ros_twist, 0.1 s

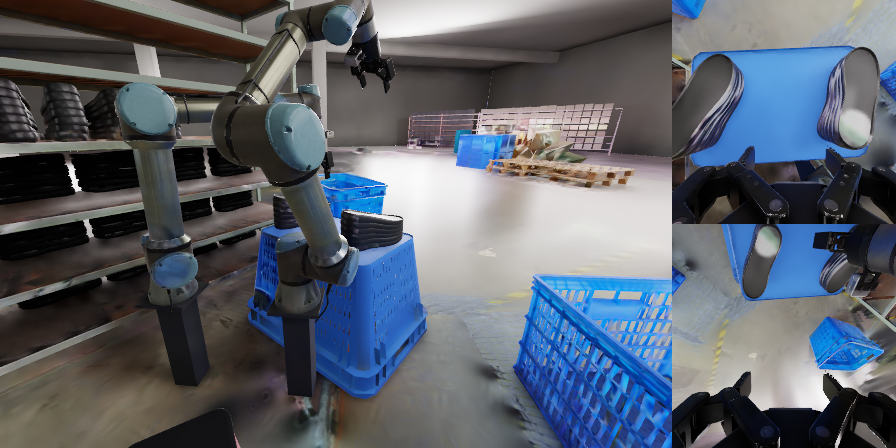R 254 -461 1052, 65 -23 -72, 52 83 20, 87. L 287 -257 745, 12 -10 -99, -61 -79 0, 87. Camera -783 -431 920, 94 10 -32, 10 -99 -1

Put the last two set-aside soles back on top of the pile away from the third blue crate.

right_twist: {linear: {x: 0.000, y: 0.000, z: 0.000}, angular: {x: 0.00, y: 0.00, z: 0.00}}
right_gripper: {position: 0.088}
left_twist: {linear: {x: 0.032, y: 0.035, z: 0.032}, angular: {x: 0.04, y: 0.02, z: 0.08}}
left_gripper: {position: 0.088}
